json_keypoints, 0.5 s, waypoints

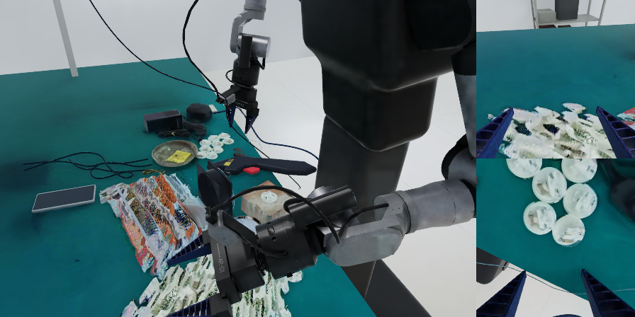R 101 -467 22, 21 12 -97, 48 -88 -1, 70. L 442 210 125, 95 -16 -28, -17 -99 1, 103. Camera 465 609 611, -27 -80 -53, -95 32 0
{"right": {"points": [75.3, -482.2, 138.0, 79.4, -427.9, 22.0, 122.6, -507.0, 21.5]}, "left": {"points": [328.5, 229.2, 158.8, 431.8, 148.9, 126.0, 452.2, 270.6, 124.3]}}

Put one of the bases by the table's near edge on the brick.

{"right": {"points": [113.3, -508.9, 131.0, 125.8, -441.2, 26.5, 179.0, -488.0, 26.6]}}
